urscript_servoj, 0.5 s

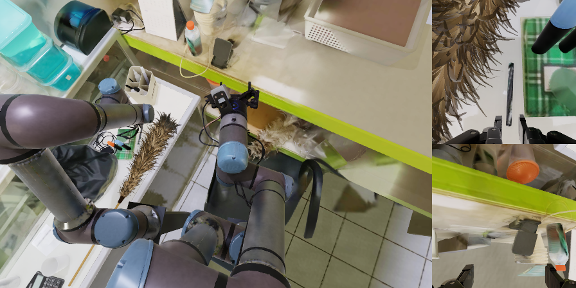R joints 78 -97 147 -209 -73 -6, 509 -102 439, 93 9 -34, -10 99 0, 87. L joints 96 -57 120 -144 -89 2, 456 394 49, -14 -1 -99, -8 100 0, 23. Camera 106 -146 1077, 28 11 -95, 15 -99 -7
servoj([1.3658, -1.6868, 2.5642, -3.6427, -1.2817, -0.0999]) # right
rq_move(2) # right
servoj([1.6744, -0.9968, 2.0862, -2.5151, -1.5594, 0.0337]) # left
rq_move(189) # left

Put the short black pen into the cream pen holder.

rq_move(0) # right
servoj([1.6738, -0.9782, 2.0760, -2.5186, -1.5598, 0.0779]) # left
rq_move(192) # left
